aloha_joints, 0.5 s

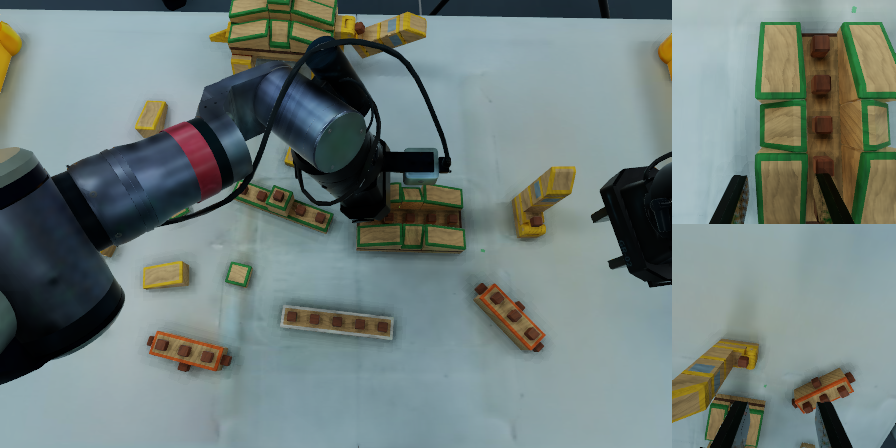R joints -26 -70 17 -116 -64 86 29, 285 -329 152, 0 0 -100, -98 -18 0, 47. L joints -71 18 -58 -55 68 56 137, 379 -67 38, 0 -42 -91, -100 1 0, 47. Camera 154 0 623, 29 0 -96, 2 -100 1
[-1.244, 0.316, -1.005, -0.961, 1.186, 0.969, 2.395, 0.98, -0.453, -1.217, 0.294, -2.033, -1.117, 1.496, 0.512, 0.98]

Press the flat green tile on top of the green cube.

[-1.225, 0.516, -1.045, -1.351, 1.108, 1.112, 2.177, 1.00, -0.453, -1.217, 0.294, -2.033, -1.117, 1.496, 0.512, 0.99]
